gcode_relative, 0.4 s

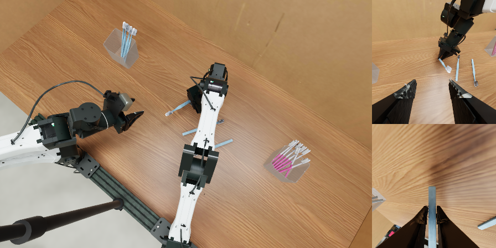R 450 35 59, -9 44 -89, -38 -84 -38, 11. L 269 132 216, 85 -26 -45, -27 -96 4, 53. Camera 170 -147 946, 21 15 -97, 62 -79 1

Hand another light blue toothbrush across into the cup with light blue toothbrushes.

T1 G91 G1 X-0.4 Y-17.7 Z5.1 A4.3 B7.7 C-7.2 S0.0
T2 G91 G1 X1.5 Y-49.0 Z-8.3 A-3.8 B-9.9 C5.2 S53.7
